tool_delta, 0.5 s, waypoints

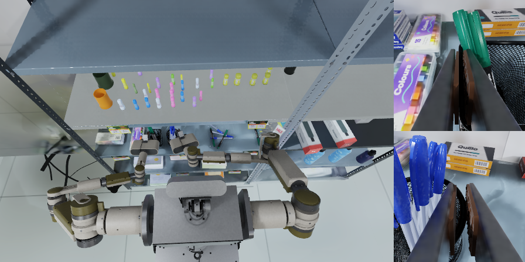R -112 1250 659, -32 45 83, 94 1 35, 7. L -293 1252 641, -2 45 89, 100 2 2, 3. Camera 1361, 0 88 47, 100 0 0

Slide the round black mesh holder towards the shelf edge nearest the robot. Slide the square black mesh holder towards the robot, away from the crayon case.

R480500489501500499495 L481501487500500500497
